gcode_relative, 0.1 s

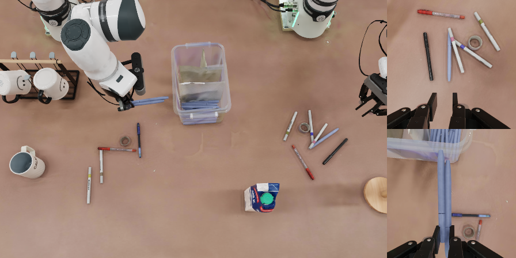R 445 -183 195, 0 12 -99, 99 16 2, 16. L 462 596 152, 14 -21 -97, -84 -55 0, 26. Camera 860 38 1059, -35 -1 -94, 1 100 -2

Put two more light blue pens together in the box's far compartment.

T1 G91 G1 X-3.4 Y6.0 Z0.0 A0.2 B-0.1 C-0.5 S0.2
T2 G91 G1 X0.0 Y0.0 Z0.0 A0.0 B0.0 C0.0 S26.2
